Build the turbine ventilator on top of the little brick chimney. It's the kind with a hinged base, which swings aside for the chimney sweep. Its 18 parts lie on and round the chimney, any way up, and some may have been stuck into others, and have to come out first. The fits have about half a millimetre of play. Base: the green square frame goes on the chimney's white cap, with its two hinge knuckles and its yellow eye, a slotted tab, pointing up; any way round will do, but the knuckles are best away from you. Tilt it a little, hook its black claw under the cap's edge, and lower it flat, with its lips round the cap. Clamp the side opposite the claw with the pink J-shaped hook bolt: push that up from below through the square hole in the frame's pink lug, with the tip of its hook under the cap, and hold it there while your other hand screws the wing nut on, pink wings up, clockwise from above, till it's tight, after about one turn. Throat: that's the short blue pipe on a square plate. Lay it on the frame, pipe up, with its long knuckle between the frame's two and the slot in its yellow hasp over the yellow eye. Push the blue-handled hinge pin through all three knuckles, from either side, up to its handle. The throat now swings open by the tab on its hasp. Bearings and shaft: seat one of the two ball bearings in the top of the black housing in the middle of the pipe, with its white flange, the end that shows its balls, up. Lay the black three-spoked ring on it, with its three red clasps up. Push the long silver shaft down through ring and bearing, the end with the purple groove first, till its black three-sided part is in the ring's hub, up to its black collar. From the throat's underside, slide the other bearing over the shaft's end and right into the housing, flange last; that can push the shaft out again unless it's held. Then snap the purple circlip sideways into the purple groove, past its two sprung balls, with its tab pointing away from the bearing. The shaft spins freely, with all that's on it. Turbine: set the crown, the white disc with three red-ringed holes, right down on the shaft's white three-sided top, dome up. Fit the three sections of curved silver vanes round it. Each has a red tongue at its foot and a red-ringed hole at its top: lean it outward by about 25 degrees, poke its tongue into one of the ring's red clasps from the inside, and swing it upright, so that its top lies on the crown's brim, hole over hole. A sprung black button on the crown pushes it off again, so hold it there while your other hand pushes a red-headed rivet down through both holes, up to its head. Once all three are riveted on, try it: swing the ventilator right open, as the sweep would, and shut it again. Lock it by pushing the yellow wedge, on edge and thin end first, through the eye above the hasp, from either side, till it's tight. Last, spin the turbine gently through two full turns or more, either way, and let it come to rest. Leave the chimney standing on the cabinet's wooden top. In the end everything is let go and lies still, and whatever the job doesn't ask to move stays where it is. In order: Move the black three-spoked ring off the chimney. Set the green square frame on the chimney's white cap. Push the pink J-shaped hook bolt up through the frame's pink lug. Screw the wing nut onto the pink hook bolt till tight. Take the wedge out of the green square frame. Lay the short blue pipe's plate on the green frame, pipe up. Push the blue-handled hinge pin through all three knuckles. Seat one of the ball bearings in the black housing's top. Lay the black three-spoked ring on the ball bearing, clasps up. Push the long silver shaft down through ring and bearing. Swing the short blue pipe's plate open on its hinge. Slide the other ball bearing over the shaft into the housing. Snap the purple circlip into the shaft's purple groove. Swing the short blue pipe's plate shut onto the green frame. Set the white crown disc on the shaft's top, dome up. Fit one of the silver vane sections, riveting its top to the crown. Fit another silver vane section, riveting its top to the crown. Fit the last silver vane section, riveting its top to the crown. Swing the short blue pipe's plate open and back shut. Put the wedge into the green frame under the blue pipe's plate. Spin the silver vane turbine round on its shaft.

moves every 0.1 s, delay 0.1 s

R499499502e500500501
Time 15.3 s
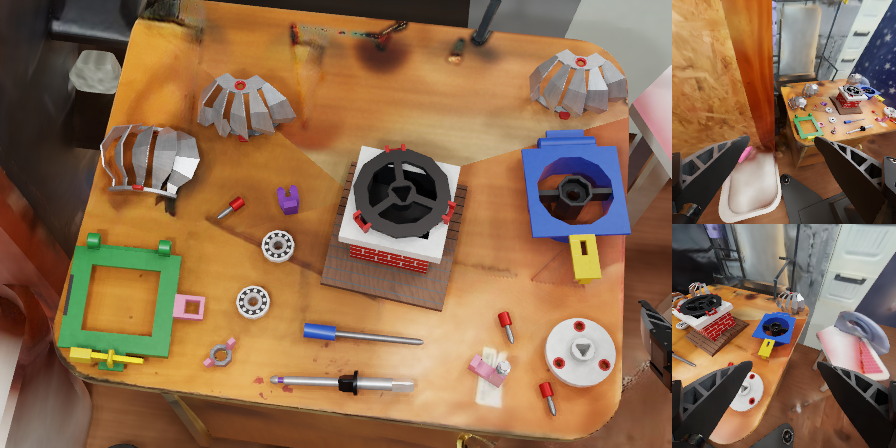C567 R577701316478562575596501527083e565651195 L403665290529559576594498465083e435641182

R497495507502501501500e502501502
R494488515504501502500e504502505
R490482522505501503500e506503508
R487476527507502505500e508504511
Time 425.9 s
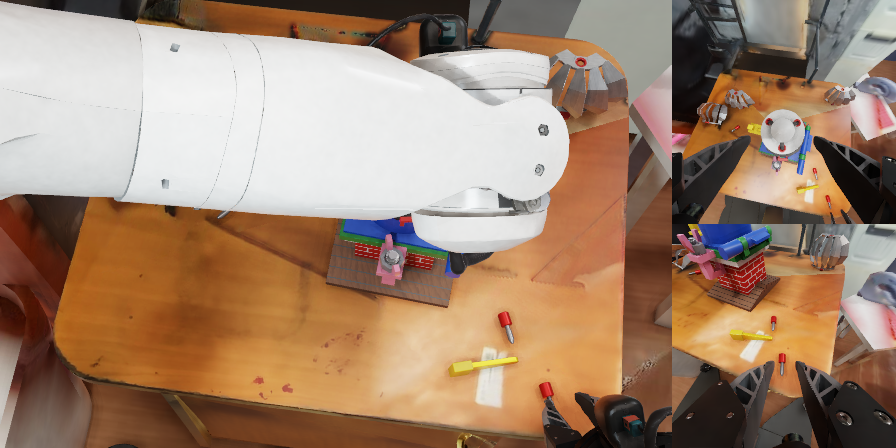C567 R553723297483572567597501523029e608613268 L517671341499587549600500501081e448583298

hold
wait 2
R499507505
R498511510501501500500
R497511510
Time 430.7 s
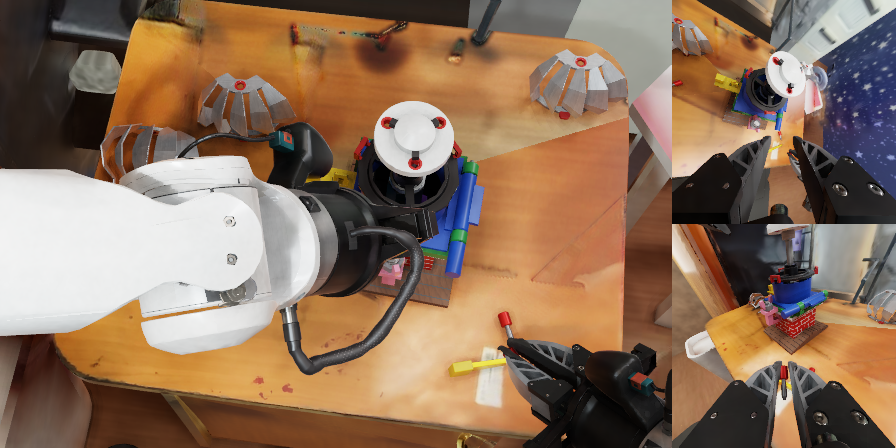C567 R538711308437547562575513565011e611609266 L513678320555576534582443495028e409594282

R494489507505493504490 L498505489498502492500
R493489506505493504490 L499503489497502492500
R492489506504493504490 L497504490497501492500
R491488507504492504490 L498504490498502492500
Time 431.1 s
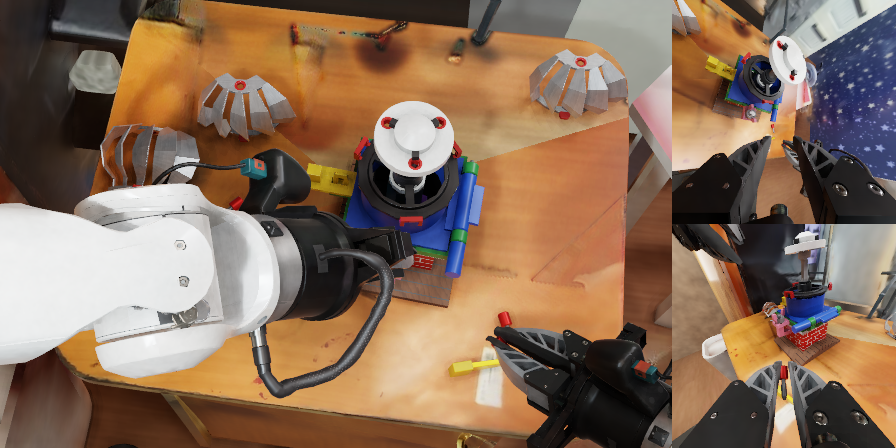C567 R534707309428539557566514574011e612609265 L513679317565569531574433495028e404597278

R496492507503495502490e503502495 L498504493498501496500
R496492507503496502490e503503493 L499502498
R493491505504494504490
R492489507504492504490
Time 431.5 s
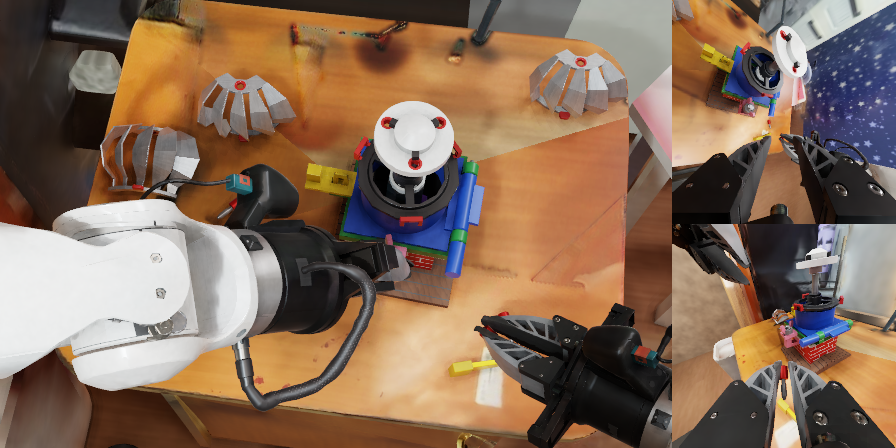C567 R531703311421533552558513580011e612609264 L512679315568568529572430496028e403598275

R492490507504492504490
R496492507503496502490e501503496
R495493506503496502490e502504494
R493490504504493504490
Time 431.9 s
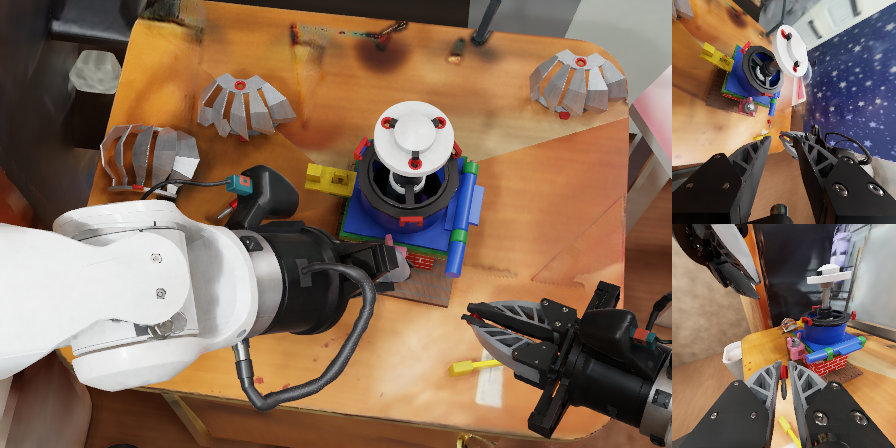C567 R529700312416528546551512585011e612610265 L512680315568568529572430496028e403598275

R492488506505492504490
R493489507504493504490
R493489508504493504490
R493490508505493504490e498508498
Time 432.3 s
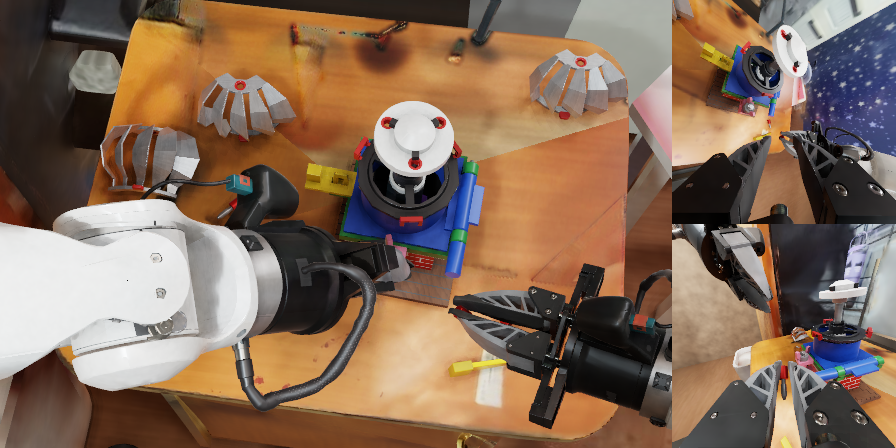C567 R525696313410521538540511591011e610612265 L512680315568568529572430496028e403598275

R494490507504493504490e499510496
R495493505503494503490
R496494506503496502490
R496494505503496503490
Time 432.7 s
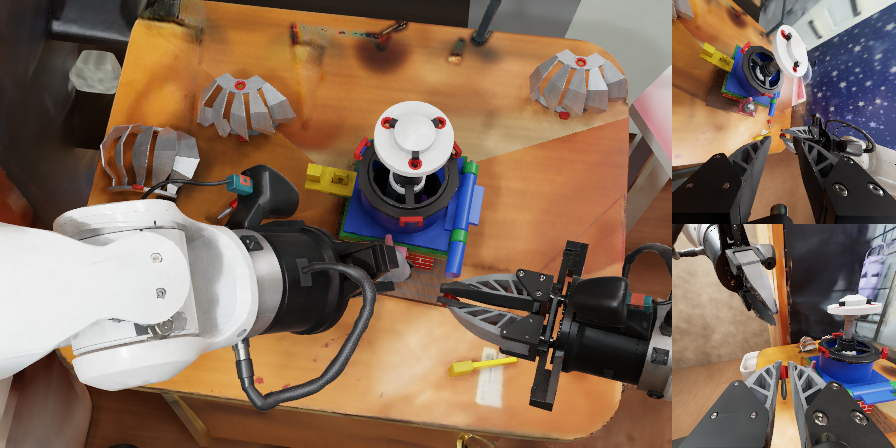C567 R522693314405514529530508595011e609614266 L512680315568568529572430496028e403598275

R496494504503495503490e498508497
R496495504503495502490e498509496
R498495505503496502490
R498495504502496502490
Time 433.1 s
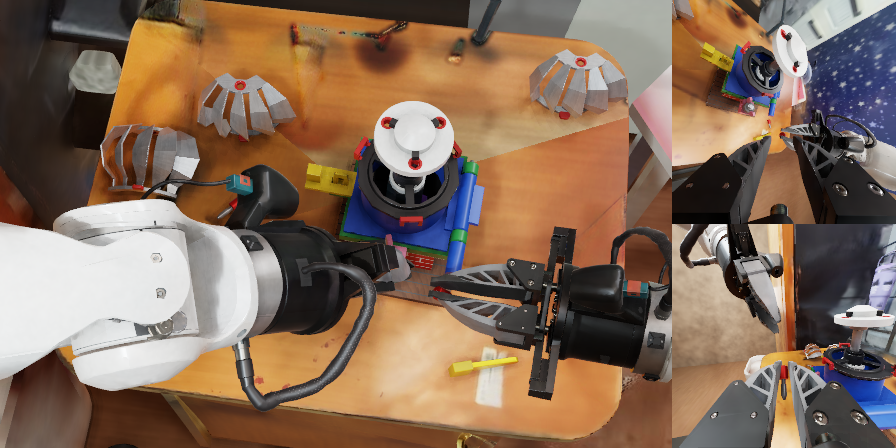C567 R520690315403509521522505597011e607617266 L512680315568568529572430496028e403598275

R497495504502497502490
R498496504502497502490e498508496
R498497503502498501490e500509493
R499497503502499501490
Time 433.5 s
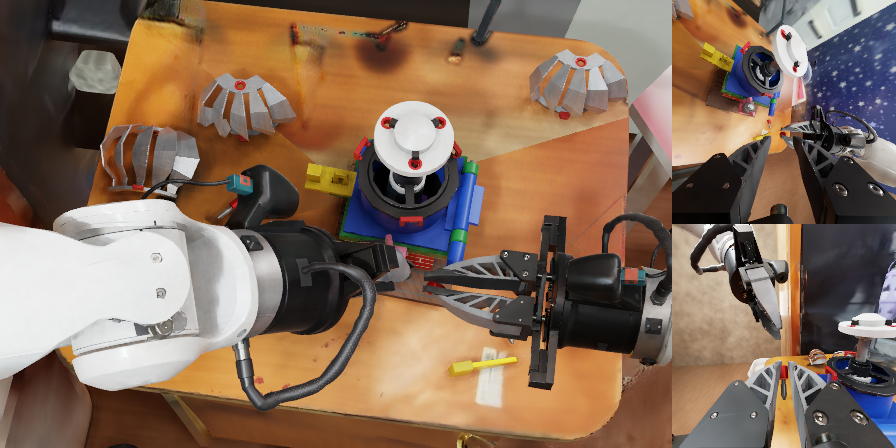C567 R519689315402506517517503598011e606619266 L512680315568568529572430496028e403598275

R499496503501497502490
R499497503501497502490
R499497504502497502490
R498497503502497502490e497509496
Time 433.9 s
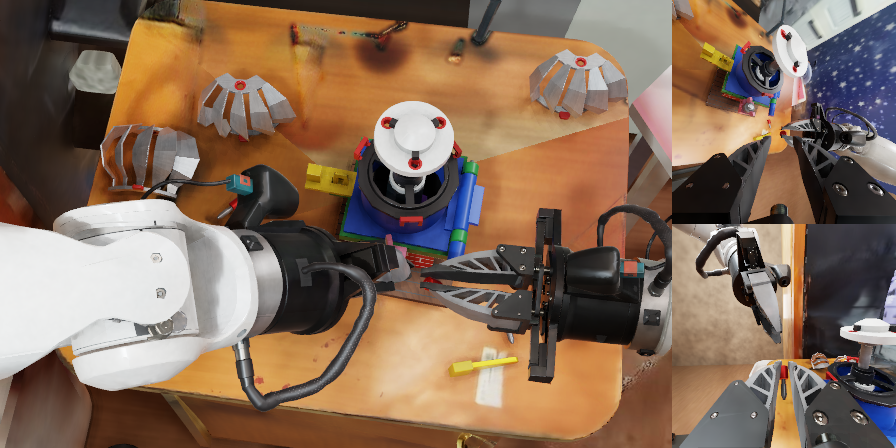C567 R518688316401503512512502599011e605622266 L512680315568568529572430496028e403598275

R498497504502497501490e497510494
R499497503502498502490
R498496503502498502490
R498497502502497502490
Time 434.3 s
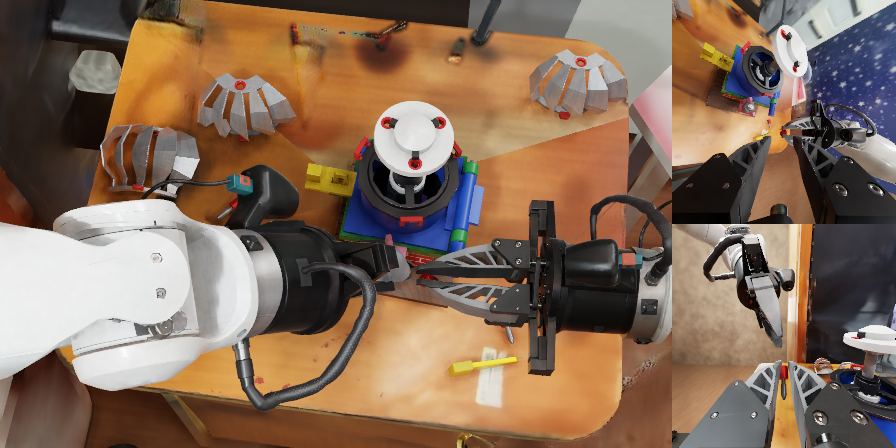C567 R517686316400501508508500600011e603625265 L512680315568568529572430496028e403598275

R499496503502497501490
R500498504
R500498503e500505496
R500499502e500505495
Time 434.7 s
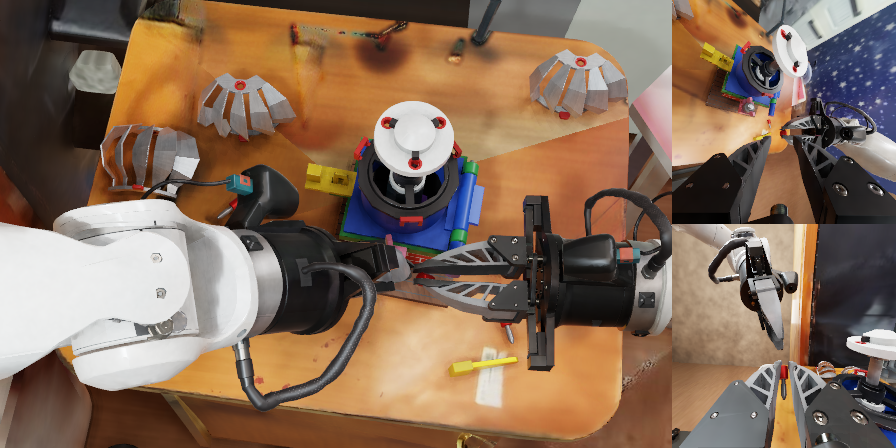C567 R516686316400500505505498600011e602625266 L512680315568568529572430496028e403598275

R501499502
hold
R501499502
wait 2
L503502501
L505505502
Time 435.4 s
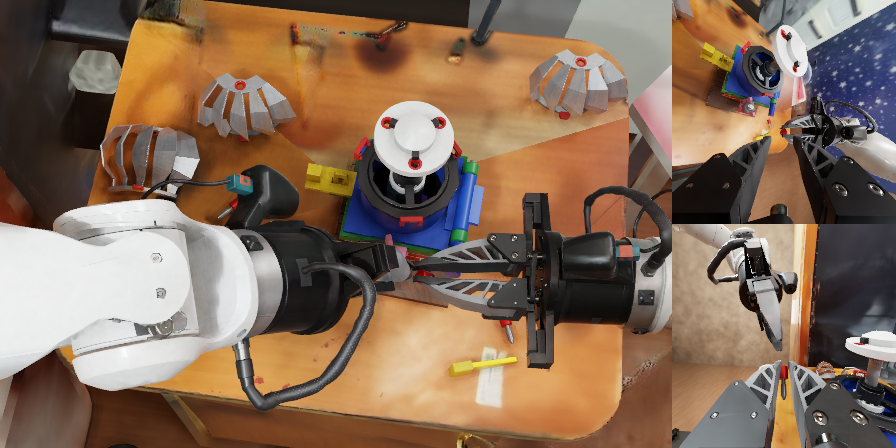C567 R516686317400500505505498600011e602626265 L513680315568568529572430496028e403598276

L506506503
L505505503500500499500
L505504502
L504504502
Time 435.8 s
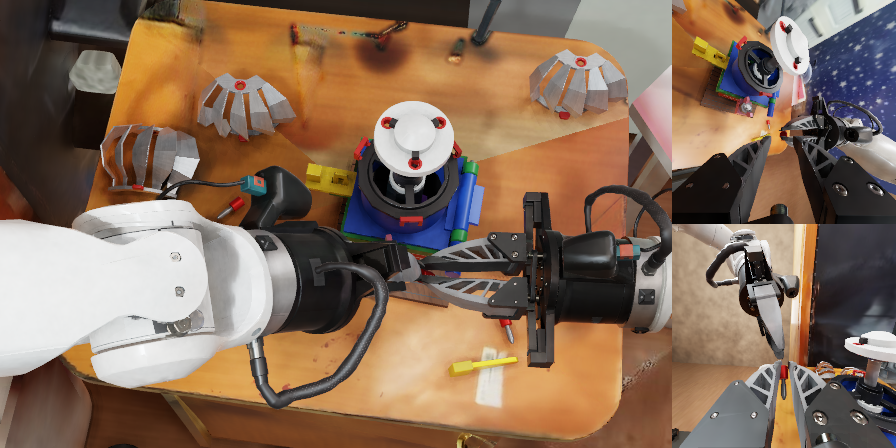C567 R517686317400500505505498600011e602626265 L515682315568568529571430496028e405600278

L505503502
L504503502
L503503502
L503502502
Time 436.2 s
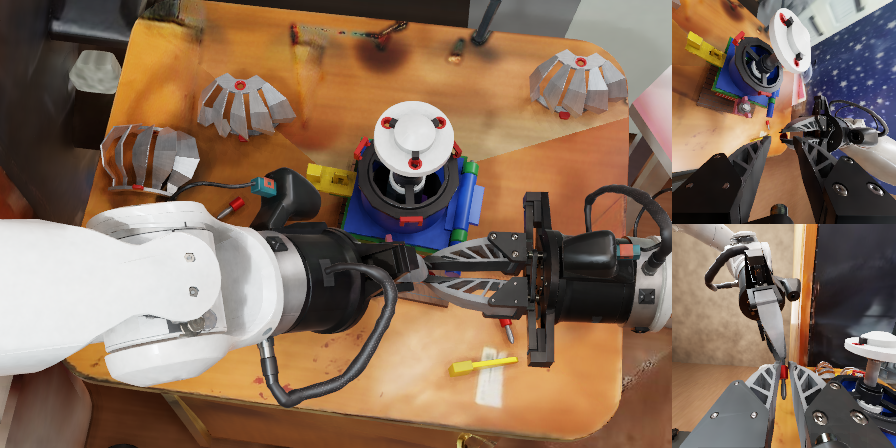C567 R517686317400500505505498600011e602626265 L516684316568568528571430496028e407601279

L503502502
L503501501500500499500
L502501501
L502502501
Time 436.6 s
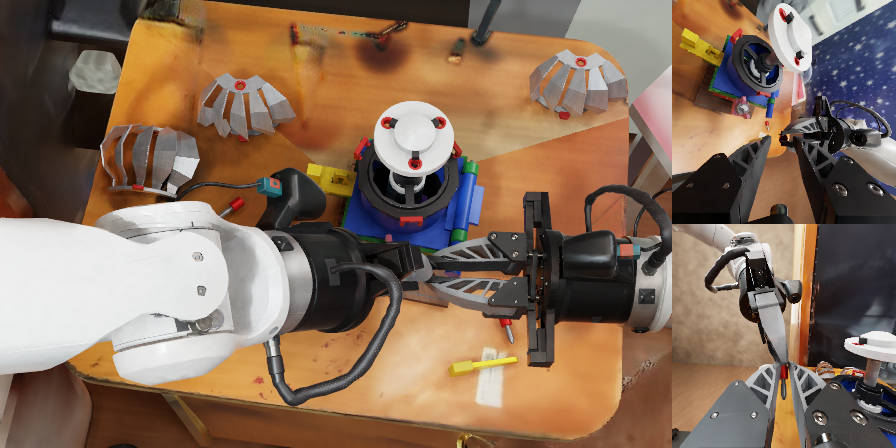C567 R517686317400500505505498600011e602626265 L517685316568567528571430496028e408602280

L503502501
L503502501
L503502502
L503502502
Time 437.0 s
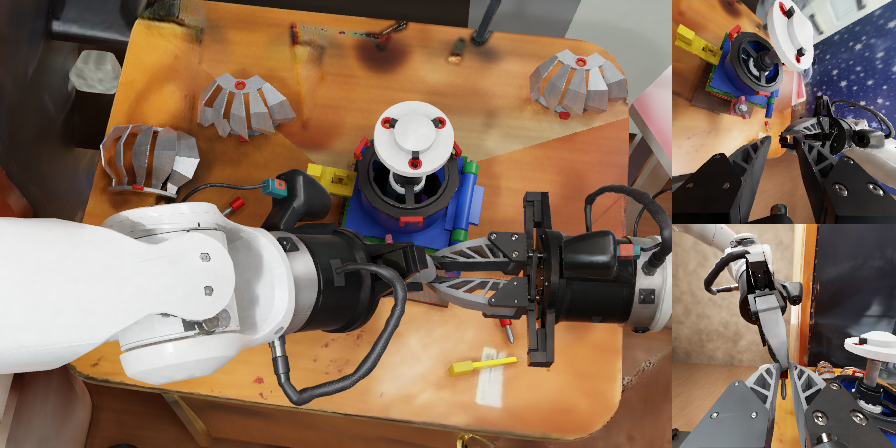C567 R517686317400500505505498600011e602626265 L518686317568567528571430496028e409602280

L502501501
L502501501
L502501501499499499500
hold
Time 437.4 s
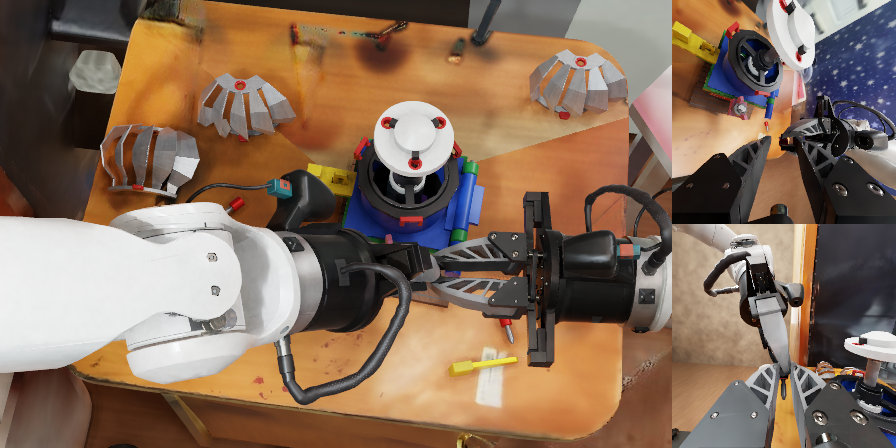C567 R517686317400500505505498600011e602626265 L519686317569567528571429497028e409603281

hold
L501499501501500500493
L501499501501500500493
L501500500500501500486
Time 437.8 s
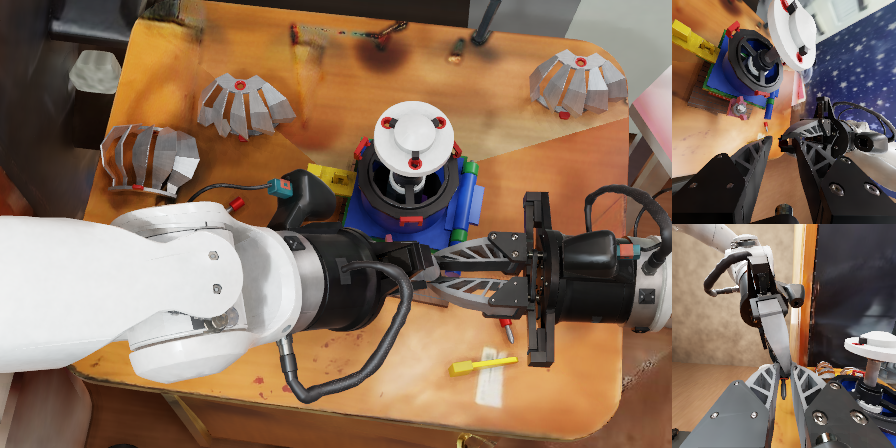C567 R517686317400500505505498600011e602626265 L519686317569567529570429497022e410603281

L500500500500500500487
L500499500500500500489
L499500500500500500492
L499500500500500500492
